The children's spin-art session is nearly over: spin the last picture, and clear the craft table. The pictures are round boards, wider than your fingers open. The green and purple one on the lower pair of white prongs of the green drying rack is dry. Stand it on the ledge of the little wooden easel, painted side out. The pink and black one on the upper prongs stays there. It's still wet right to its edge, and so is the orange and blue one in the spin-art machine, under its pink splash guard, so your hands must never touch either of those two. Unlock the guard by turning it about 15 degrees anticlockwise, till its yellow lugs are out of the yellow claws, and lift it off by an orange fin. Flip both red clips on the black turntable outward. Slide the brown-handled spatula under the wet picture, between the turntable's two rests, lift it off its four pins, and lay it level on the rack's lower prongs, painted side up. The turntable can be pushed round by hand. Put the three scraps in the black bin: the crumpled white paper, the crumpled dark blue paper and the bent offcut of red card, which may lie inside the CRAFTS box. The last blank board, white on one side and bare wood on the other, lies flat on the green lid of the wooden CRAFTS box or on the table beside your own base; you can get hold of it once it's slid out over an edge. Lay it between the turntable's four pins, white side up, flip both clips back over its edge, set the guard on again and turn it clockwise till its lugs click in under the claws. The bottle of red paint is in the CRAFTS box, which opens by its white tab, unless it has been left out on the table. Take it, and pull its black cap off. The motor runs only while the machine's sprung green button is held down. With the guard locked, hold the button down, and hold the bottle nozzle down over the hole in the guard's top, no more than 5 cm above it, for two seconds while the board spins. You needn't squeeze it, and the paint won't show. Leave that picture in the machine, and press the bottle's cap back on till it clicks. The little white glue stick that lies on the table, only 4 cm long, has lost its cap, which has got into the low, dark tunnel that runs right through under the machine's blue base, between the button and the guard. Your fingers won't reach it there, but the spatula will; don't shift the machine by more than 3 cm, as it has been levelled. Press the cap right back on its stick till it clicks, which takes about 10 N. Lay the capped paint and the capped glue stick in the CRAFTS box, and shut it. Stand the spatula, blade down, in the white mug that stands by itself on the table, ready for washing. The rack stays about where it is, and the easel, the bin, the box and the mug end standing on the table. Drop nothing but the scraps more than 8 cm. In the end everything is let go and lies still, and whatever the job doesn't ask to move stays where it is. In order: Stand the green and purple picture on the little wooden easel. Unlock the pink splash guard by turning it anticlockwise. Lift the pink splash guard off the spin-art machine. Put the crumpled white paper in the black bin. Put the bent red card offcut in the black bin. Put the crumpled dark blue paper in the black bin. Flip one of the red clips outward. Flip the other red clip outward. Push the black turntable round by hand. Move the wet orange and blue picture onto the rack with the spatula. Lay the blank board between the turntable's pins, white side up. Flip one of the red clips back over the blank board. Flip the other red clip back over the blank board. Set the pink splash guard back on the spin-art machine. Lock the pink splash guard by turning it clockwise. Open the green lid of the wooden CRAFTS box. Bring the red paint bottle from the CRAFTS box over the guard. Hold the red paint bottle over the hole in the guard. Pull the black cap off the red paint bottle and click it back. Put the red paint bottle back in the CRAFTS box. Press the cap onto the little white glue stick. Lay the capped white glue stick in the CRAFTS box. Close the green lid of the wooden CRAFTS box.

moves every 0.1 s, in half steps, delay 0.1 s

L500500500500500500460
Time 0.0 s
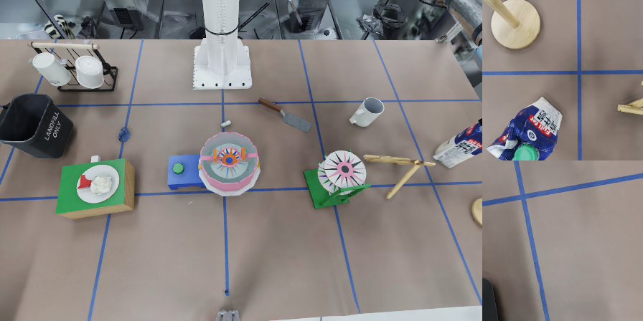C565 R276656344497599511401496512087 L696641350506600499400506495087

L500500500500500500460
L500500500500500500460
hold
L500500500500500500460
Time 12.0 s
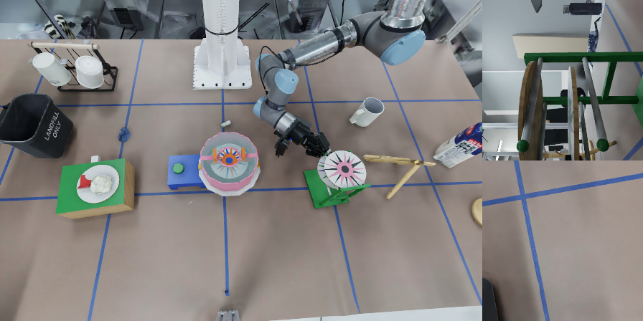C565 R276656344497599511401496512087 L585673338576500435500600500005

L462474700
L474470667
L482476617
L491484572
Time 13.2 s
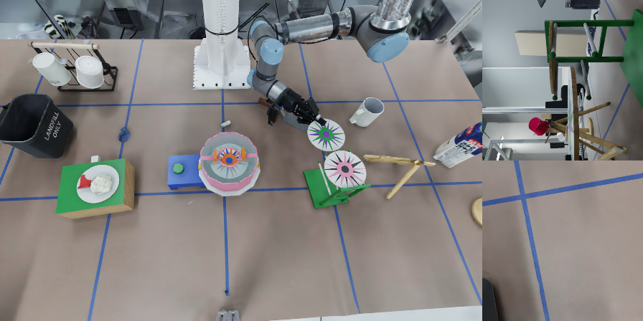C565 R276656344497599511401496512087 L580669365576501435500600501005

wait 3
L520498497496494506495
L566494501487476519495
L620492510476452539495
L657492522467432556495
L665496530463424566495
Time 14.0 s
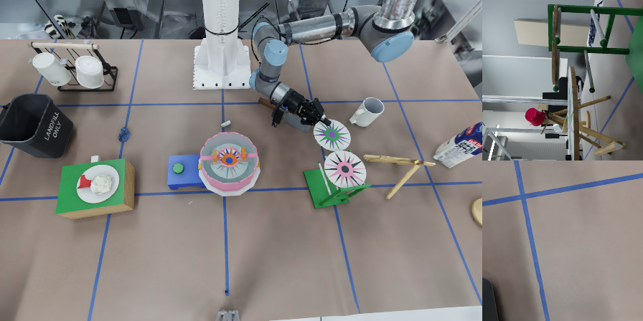C565 R276656344497599511401496512087 L587669365581503442493600496005

L637500531467432558495
L593502525476452543495
L553502517485470527495
L525500511493484514495
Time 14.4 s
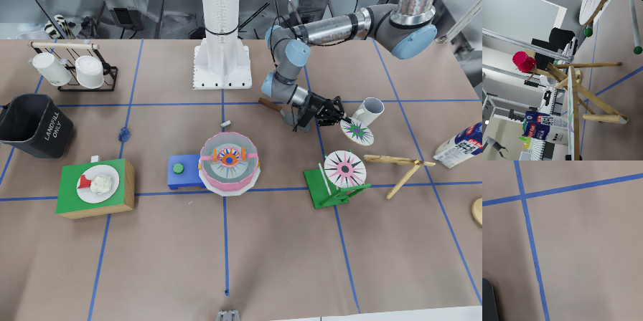C565 R276656344497599511401496512087 L605669368592519466472593476005

L512500507496492508495
L504498504
hold
hold
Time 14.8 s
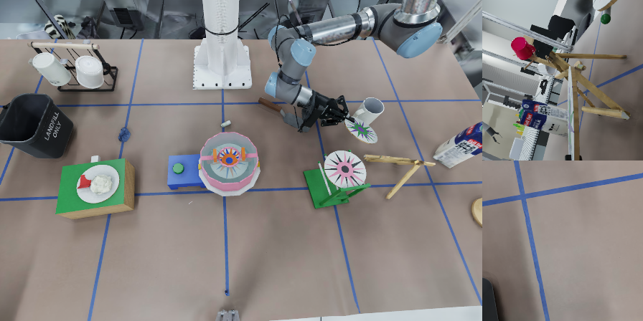C565 R276656344497599511401496512087 L606669369593521469470592474005

hold
hold
L508502498500498502495
L528508495494488510495
L557518491485472521495
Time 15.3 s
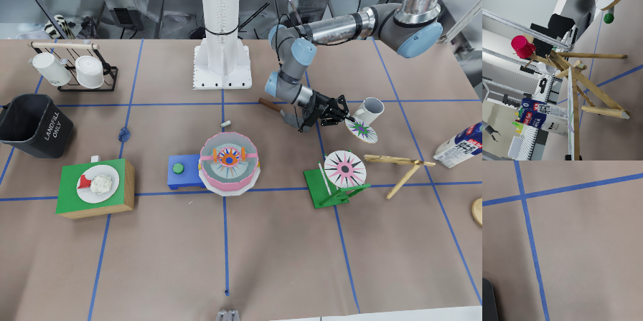C565 R276656344497599511401496512087 L606669369593522469470591473005

L587528486474454535495
L611538479464434550495
L623546474455420564495
L626548464448408576495
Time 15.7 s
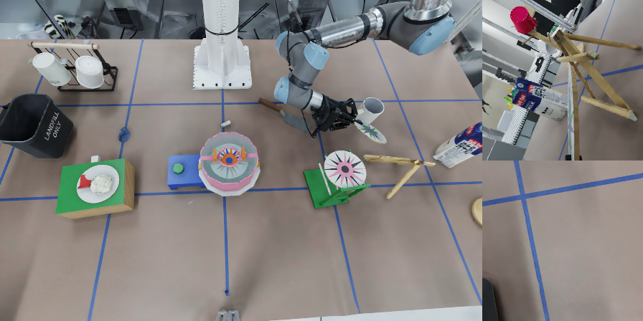C565 R276656344497599511401496512087 L618672367593534486463582456005

L618544454444402585495
L603534441442402591495
L585516430441404595495
L566494423443410595495
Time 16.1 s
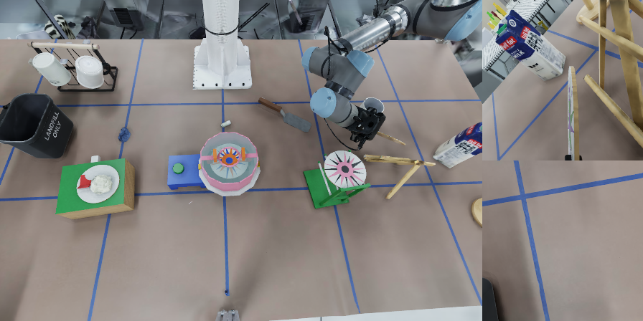C565 R276656344497599511401496512087 L632678362575565510464553424005

L548472420447418594495
L536452424454430588495
L525440433460442578495
L517436445467456564495
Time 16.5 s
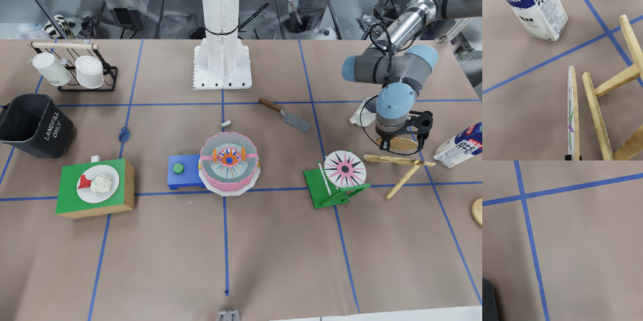C565 R276656344497599511401496512087 L638675353541590513478523405005

L512446461476468547495
L507462474485480529495
L505478486491488518495
L502488492496494508495
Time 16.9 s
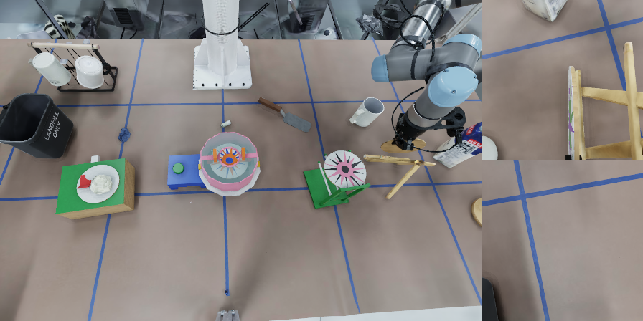C565 R276656344497599511401496512087 L639669348523597508487511401005

L502494496
hold
hold
hold
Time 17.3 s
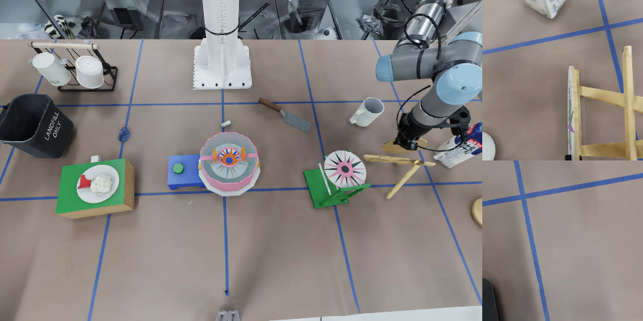C565 R276656344497599511401496512087 L639668347520598507489509401005

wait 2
L498506498
L498510494500500502495
L498514492
L496516490
L496516490
L494516492
L494514494502498502495
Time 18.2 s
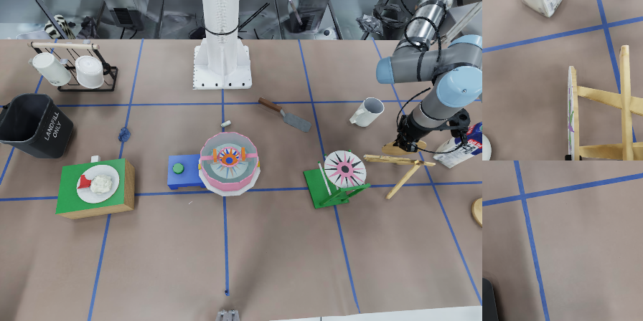C565 R276656344497599511401496512087 L639669346520598507489509401005

L494514494
L496512494
L496512494
L496510494
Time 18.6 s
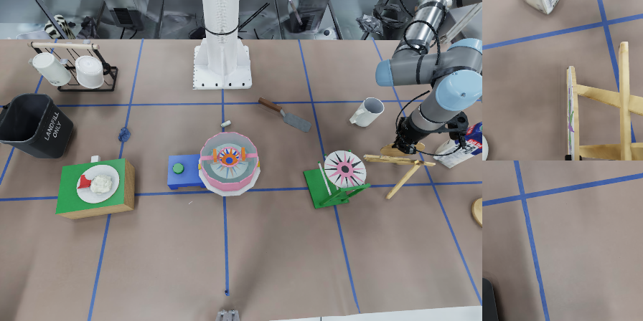C565 R276656344497599511401496512087 L639671346519598507490510401005

L496510496
L496508496
L496510498
L498510498
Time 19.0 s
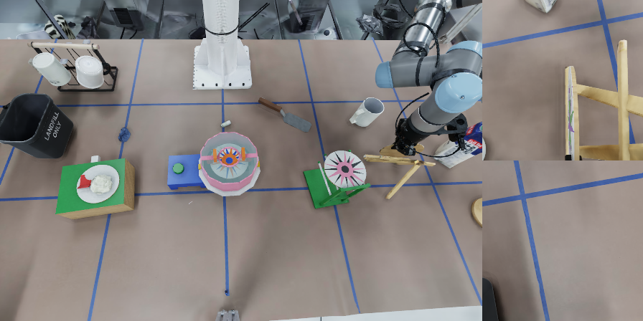C565 R276656344497599511401496512087 L639672345519598508490510401005

L498510500
L498510500
L498510500
L498510500
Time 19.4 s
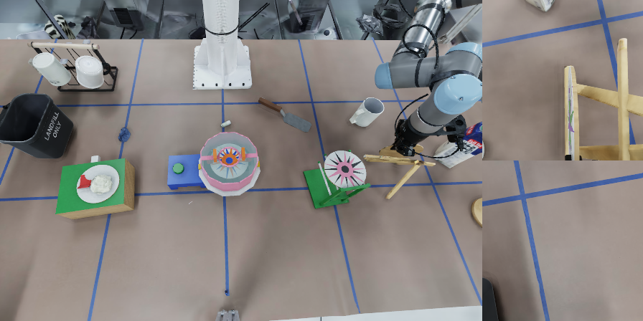C565 R276656344497599511401496512087 L639672345519598508490510401005

L498510500
L498510500
L498508500
L498506500
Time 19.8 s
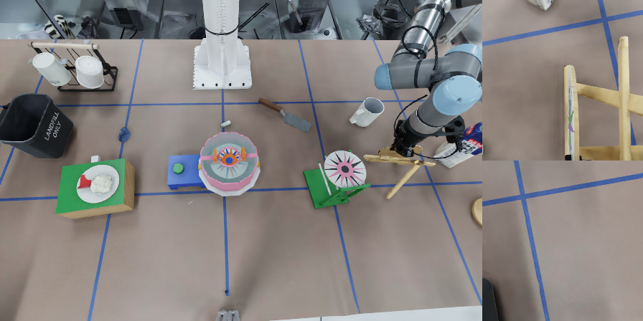C565 R276656344497599511401496512087 L639673345519598508490510401005

L498504500
hold
hold
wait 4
L500500500500500500514
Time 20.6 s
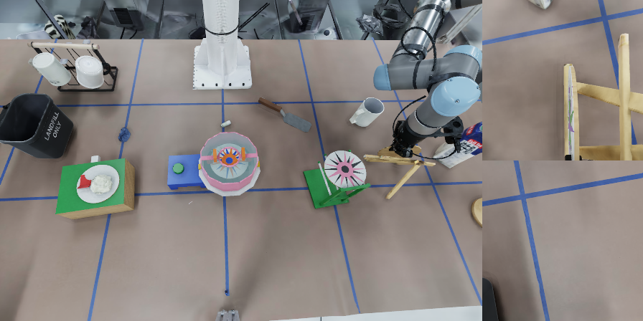C565 R276656344497599511401496512087 L638674345519598508490510401005

L502500500500500500508
L502500500500500500508
L502500500500500500508
L500500500
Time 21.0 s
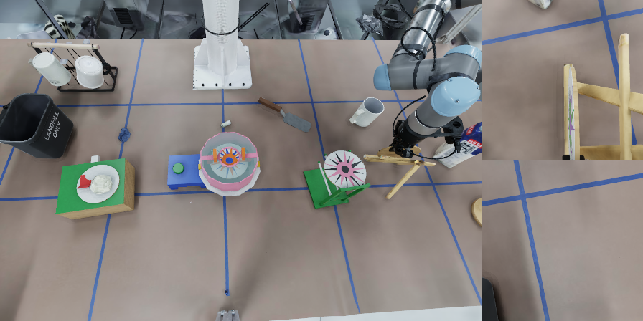C565 R276656344497599511401496512087 L638674345519598508490510401012

L500500500
hold
hold
hold
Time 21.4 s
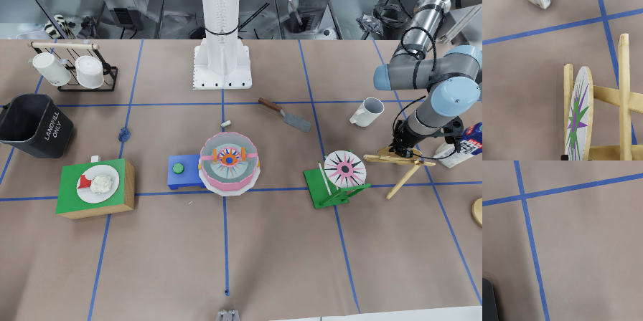C565 R276656344497599511401496512087 L639674345519598508490510401012

hold
L500500502
L500500502
L500500502
L498488496
L494476492
L493466488
L491458484
L491464486
L490462490
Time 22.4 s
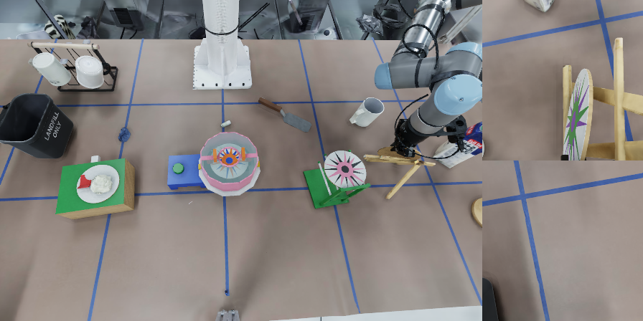C565 R276656344497599511401496512087 L638671344519598508490510401012

L490458492
L490454492
L488452491
L488450491
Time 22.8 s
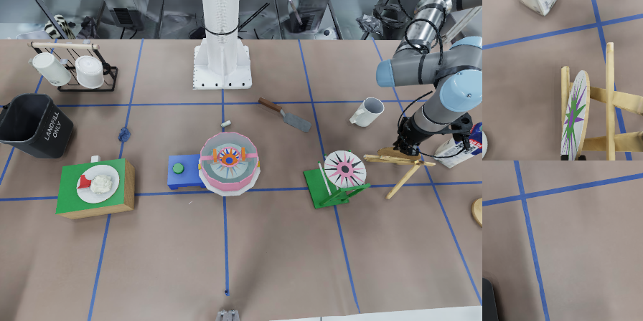C565 R276656344497599511401496512087 L637666343519598508490510401012

L488450493
L488448493
L488452493
L492462494
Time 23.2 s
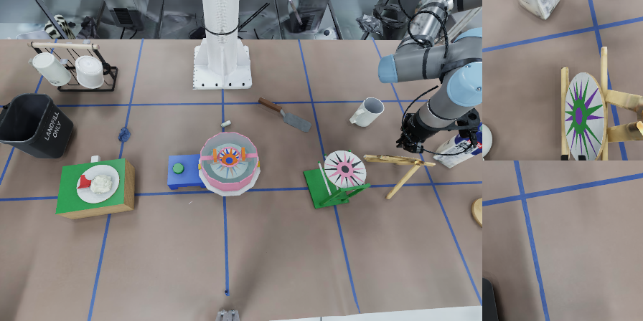C565 R276656344497599511401496512087 L636661342519598508490510401012

L494474496
L496484498
L496492498
L498494498
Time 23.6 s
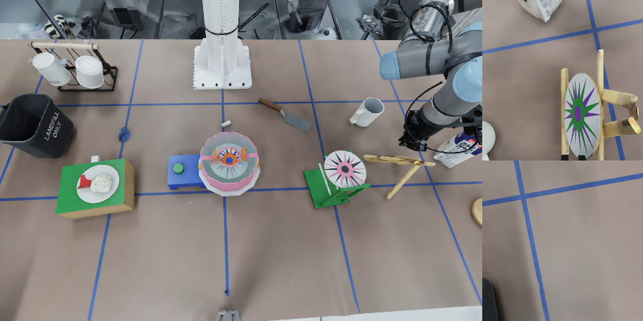C565 R276656344497599511401496512087 L635657342519598508490510401012

L498496498
L498496498
hold
hold
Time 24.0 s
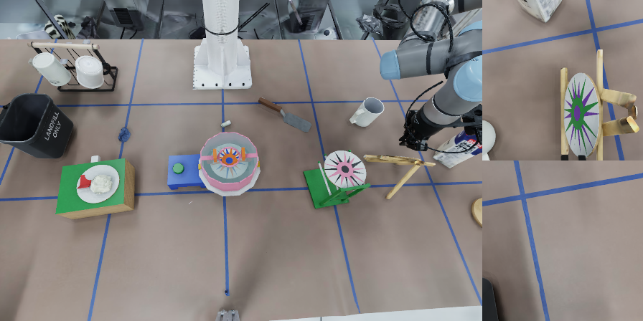C565 R276656344497599511401496512087 L635657342519598508490510401012

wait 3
R534500494500502502500
R597500485500504504500
R631500480500506506500
R615500484500504504500
R585500490
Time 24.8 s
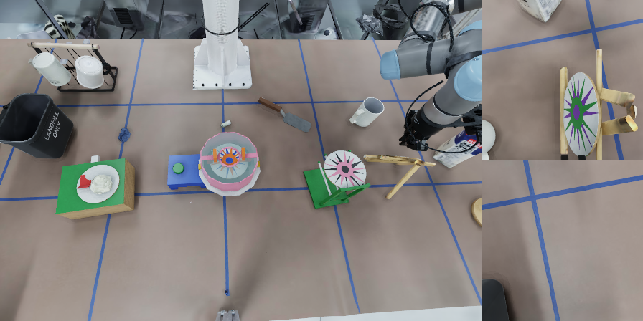C565 R287657343495599511401494514087 L635657341519598508490510401012

R550500494
R526500497
R512500499
R506500498
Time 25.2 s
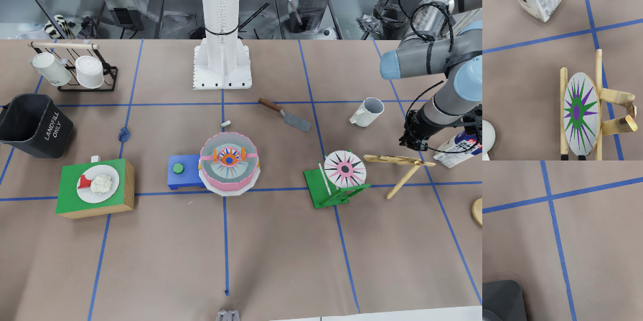C565 R292657342495599511401494514087 L635657341519598508490510401012

R504498498
hold
hold
hold
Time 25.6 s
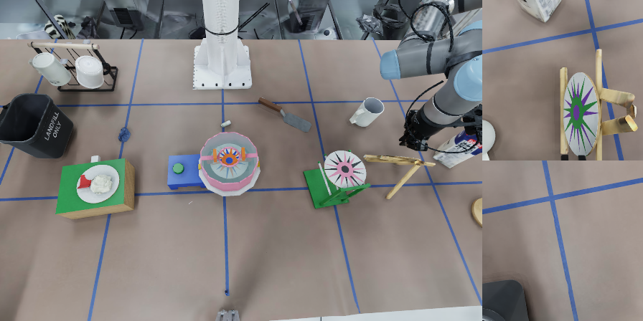C565 R293656342495599511401493514087 L635657341519598508490510401012

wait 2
R502500496
R517502483500502502500
R538504462500504504500
R569506435500508506500
R602510411498510510500
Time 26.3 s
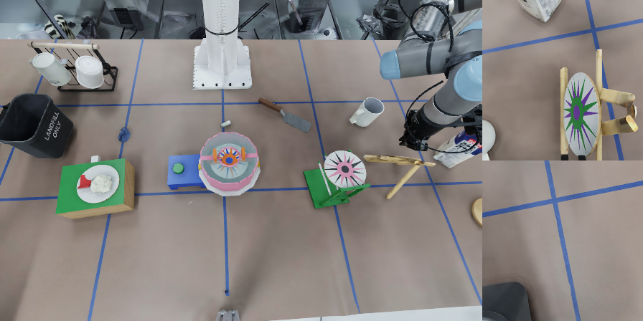C565 R296656339494599511401493515087 L635657342519598508490510401012

R642512389498514510500
R680516373495516512500
R721520364495518512500
R681516395496516510500
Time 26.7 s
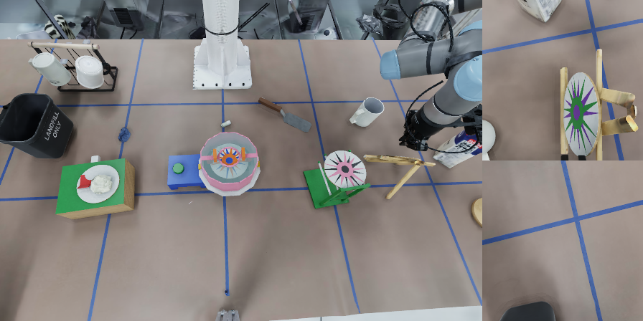C565 R314658325491599510403489521087 L635657342519598508490510401012

R713520396494516510500
R749522402492518508500
R706518424494516506500
R750520426492518506500
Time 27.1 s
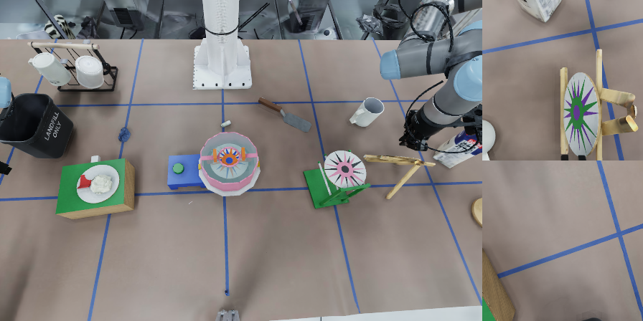C565 R336659314488599508405486527087 L635657342519598508490510401012

R791520436492520504500
R741516454494516502500
R786514464492520502500
R713510480494514500500
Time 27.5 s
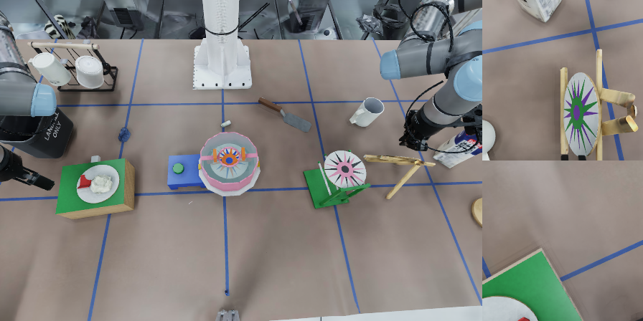C565 R367661305487599506407486534087 L635657342519598508490510401012

R761510491492518500500
R806506509490520498500
R754504512492518498500
R795498530492520496500
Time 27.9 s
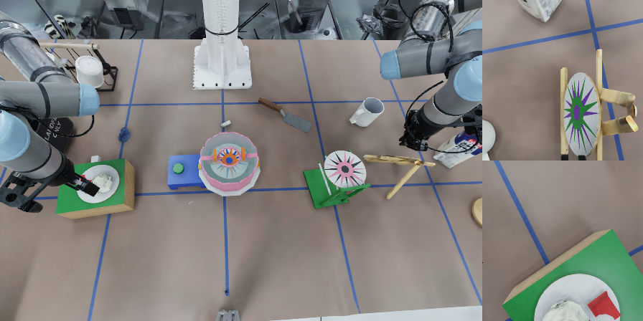C565 R403662303488599503410488542087 L635657342519598508490510401012

R717498528494516496500
R754492548494518494500
R785486568494520492500
R731486559496518492500
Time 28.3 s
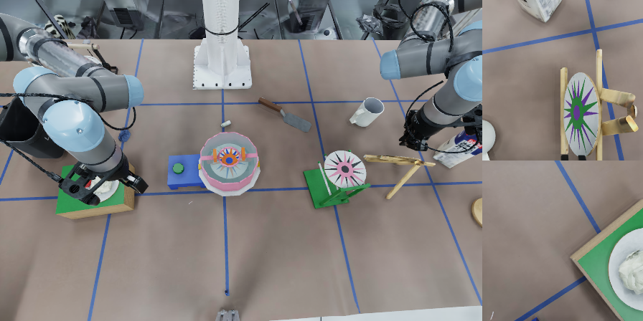C565 R433662308490599501413491549087 L635657342519598508490510401012

R755480578496520490500
R758472593496520490500
R703476576498516492500
R706470586498516492500
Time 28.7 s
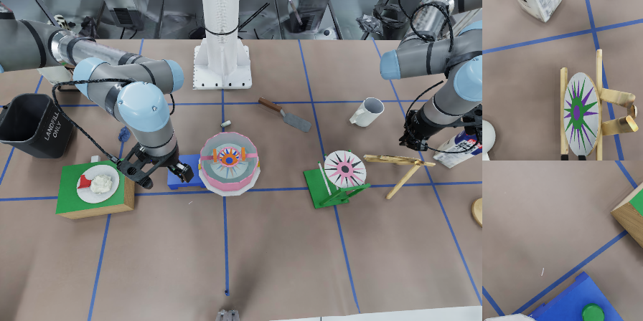C565 R464659317494600500417495556087 L635657342519598508490510401012

R696468590498516492500
R686466591498516490500
R664468586500516492500
R625474568500512494500
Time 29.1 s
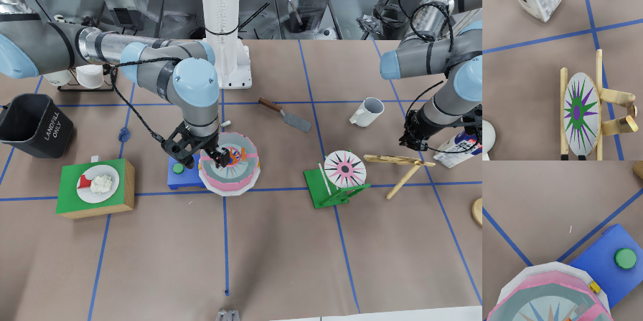C565 R486655327498600500421499561087 L635657342519598508490510401012

R582484546500508496500
R547490528
R525496515
R512500507
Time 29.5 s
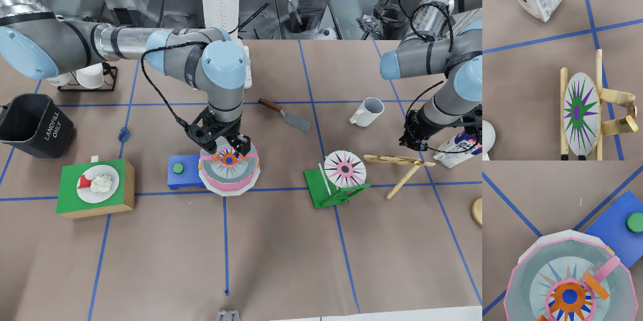C565 R496653332500600500423500564087 L635657342519598508490510401012

R506502504
R502502502
hold
hold
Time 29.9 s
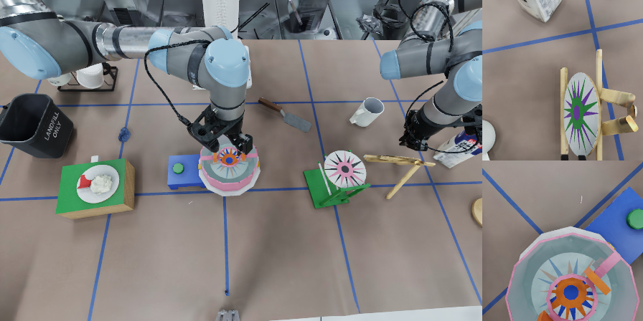C565 R496653333500600500423500564087 L635657342519598508490510401012

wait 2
R500512500
R500524500
R500536500
R500544500
R498550500
R498552502
